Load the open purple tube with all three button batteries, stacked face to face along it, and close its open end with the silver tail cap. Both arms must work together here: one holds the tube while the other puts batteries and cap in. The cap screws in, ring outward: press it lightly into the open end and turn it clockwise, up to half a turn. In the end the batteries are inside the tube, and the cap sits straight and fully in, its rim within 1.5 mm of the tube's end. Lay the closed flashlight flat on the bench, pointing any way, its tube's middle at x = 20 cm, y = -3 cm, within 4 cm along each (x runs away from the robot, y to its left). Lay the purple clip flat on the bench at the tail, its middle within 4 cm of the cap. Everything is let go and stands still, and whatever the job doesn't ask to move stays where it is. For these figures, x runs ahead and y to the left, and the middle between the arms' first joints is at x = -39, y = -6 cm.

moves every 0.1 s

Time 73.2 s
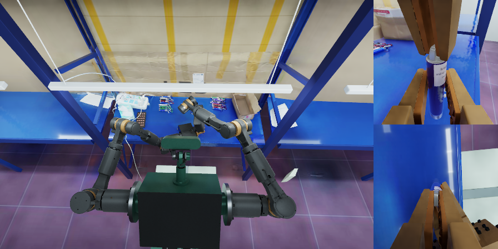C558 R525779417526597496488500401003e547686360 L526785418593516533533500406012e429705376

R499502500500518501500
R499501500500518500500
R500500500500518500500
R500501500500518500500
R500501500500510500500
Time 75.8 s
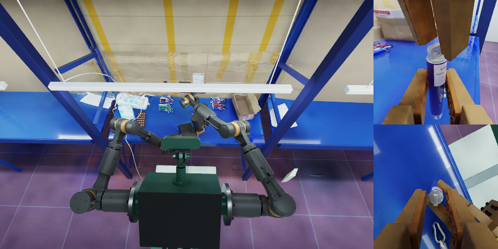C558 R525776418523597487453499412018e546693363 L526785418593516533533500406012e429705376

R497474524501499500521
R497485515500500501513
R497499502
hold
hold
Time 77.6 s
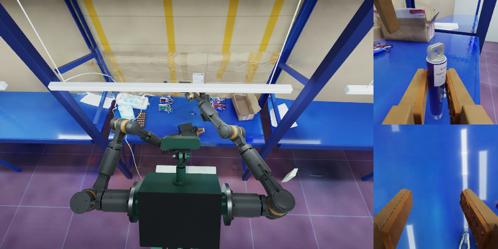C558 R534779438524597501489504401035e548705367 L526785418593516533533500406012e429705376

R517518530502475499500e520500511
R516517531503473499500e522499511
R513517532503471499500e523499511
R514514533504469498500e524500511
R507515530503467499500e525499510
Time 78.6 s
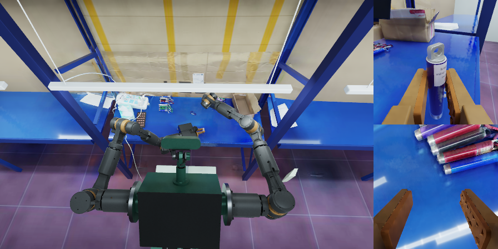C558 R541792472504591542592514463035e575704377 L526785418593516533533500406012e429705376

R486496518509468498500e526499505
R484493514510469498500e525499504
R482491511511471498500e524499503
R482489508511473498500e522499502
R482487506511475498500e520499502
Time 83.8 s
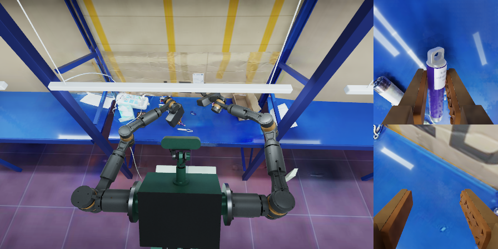C558 R523780480463571560585500553035e595703379 L484801441521597506551483584012e417730380

L497501499e500501500
hold
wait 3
L500501500
L500502500
L500503500
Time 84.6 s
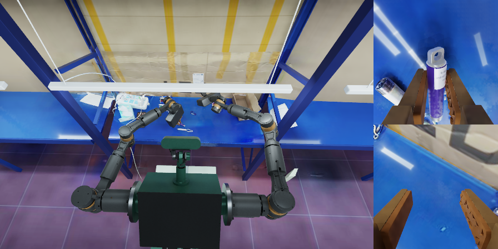C558 R523780480463571560585500553035e595703379 L484801441521598505550485585012e417730380

L500504500
L500503500
L500503500
L500503500
L500503500
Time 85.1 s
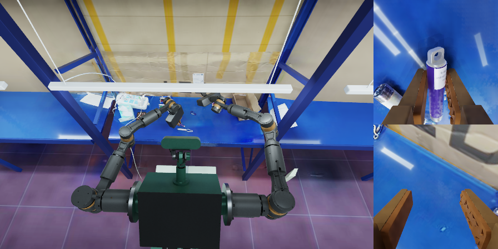C558 R523780480463571560585500553035e595703379 L484803441521598505550485585012e417731380

L500503500
L500503500
L500503500
L500503500
L500500500
L500500500
L500500500
L499499499
L499499499
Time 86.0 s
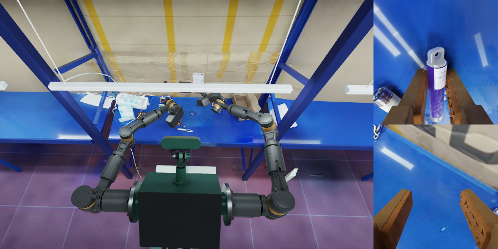C558 R523780480463571560585500553035e595703379 L483804441521598506551484585012e417732380

hold
hold
hold
L500500500500500500514
L500500500500500500511
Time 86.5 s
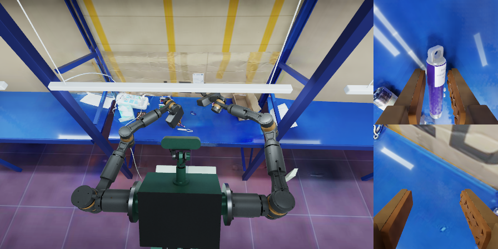C558 R523780480463571560585500553035e595703379 L484804441521598506551484585020e417732380

L500500500500500500507
hold
hold
hold
L500496500
L500493500
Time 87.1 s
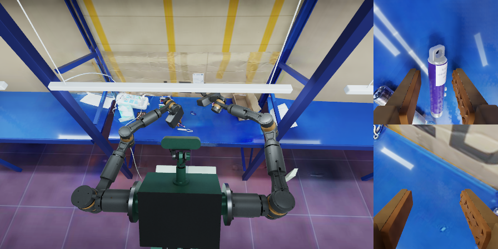C558 R523780480463571560585500553035e595703379 L484804441521598506551484585023e417731380

L497476500
L494460500
L481459501
L470466500
L461469500
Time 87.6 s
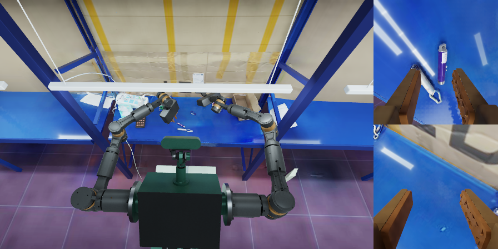C558 R523780480463571560585500553035e595703379 L474787439521598505551485585023e405722383

L459469499
L458468500
L459469500
L459469500
L458469499
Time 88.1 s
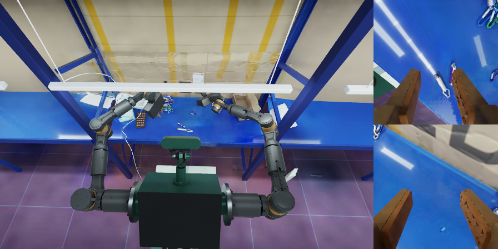C558 R523780480463571560585500553035e595703379 L454772440520598505550485585023e386715383

L476482500
L494495501
hold
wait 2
R499503499e499501500
R495510496e498506501
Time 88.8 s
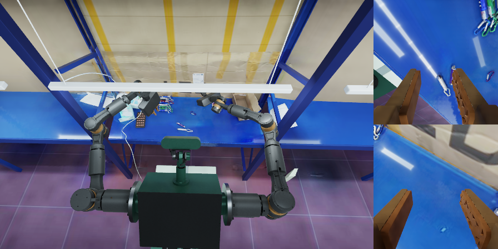C558 R523780480463571560585500553035e595704379 L448767440521598506550484585023e381712382

R489519492500501499500e495512502
R484527489e493518503
R479530486499499499500e491522503
R476530484e491524503
R474528483e491523502
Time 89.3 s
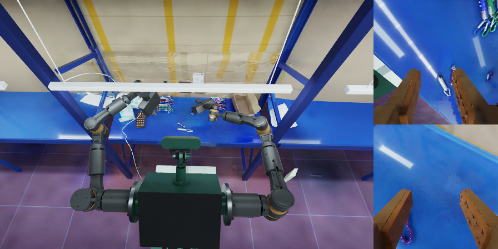C558 R513794474464572560585499553035e592713380 L448767440521598506550484585023e381712382

R476524483500500501500e492520501
R480518486501499502500e495515501
R488511490e497510500
R496505495e499504500
hold
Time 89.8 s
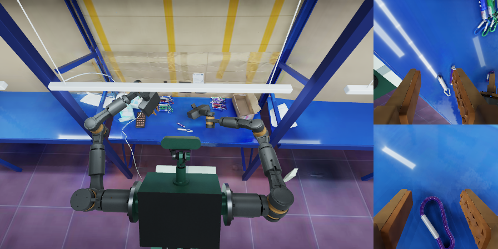C558 R506800470462570560585500553035e590719381 L448767440521598506550484585023e381712382

hold
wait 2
R499501500
R498502499
R498502498
R499502499e493490499
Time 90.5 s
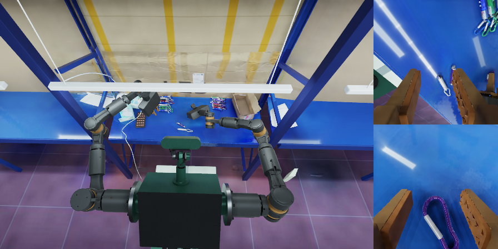C558 R505801469462571560585500553035e589720381 L448767440521598506550484585023e381712382

R500502499e491489499
R500501501
R500502500
R500502500
R500503501
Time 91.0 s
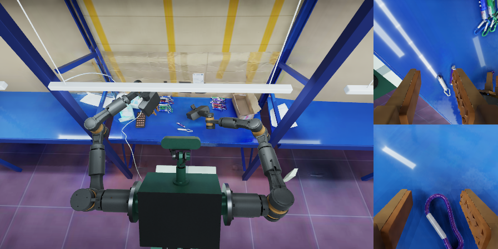C558 R505802469462571560585500553035e587717381 L448767440521598506550484585023e381712382

R500503500
R500503500
R500503500
R500502500
R500502500e496498499
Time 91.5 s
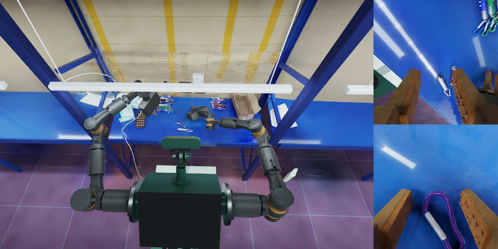C558 R505803469462571560585500553035e587718381 L448767440520598506550484585023e381712382

R499503500e496498499
R500500500
R500500500
R502498502
hold
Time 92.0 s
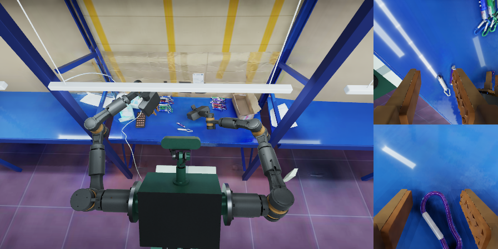C558 R506803469462571560585500553035e587717380 L448767440521598506550484585023e381712382

hold
hold
R500498501
R500496500
R499496501
R499498502
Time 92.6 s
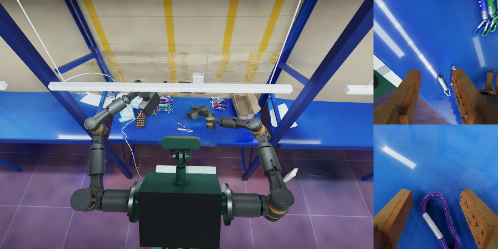C558 R506802469462571560585500553035e586717380 L448767440520598506550484585023e381712382

hold
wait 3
R500501500
R500503500
R500502500
R500502500
